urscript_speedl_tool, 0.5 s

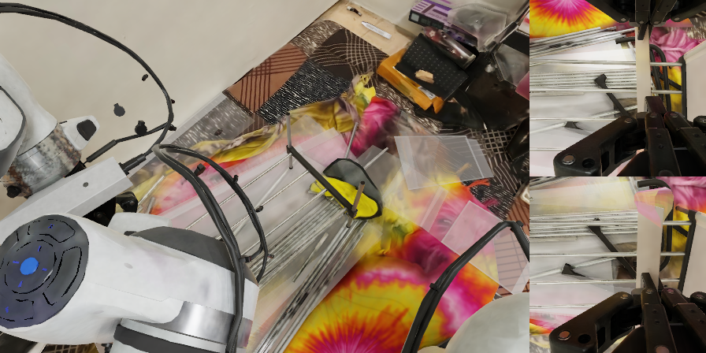R -152 549 47, -3 100 2, -79 -1 -62, 2. L -213 515 123, 30 88 -38, -78 0 -63, 1. Camera 890, 0 90 44, 100 0 0

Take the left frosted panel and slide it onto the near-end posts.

speedl(in_tool([-0.004, 0.000, -0.001, -0.01, -0.01, 0.00]), a=5) # right
rq_move(255) # right
speedl(in_tool([0.000, 0.000, -0.005, -0.01, -0.01, -0.01]), a=5) # left
rq_move(154) # left
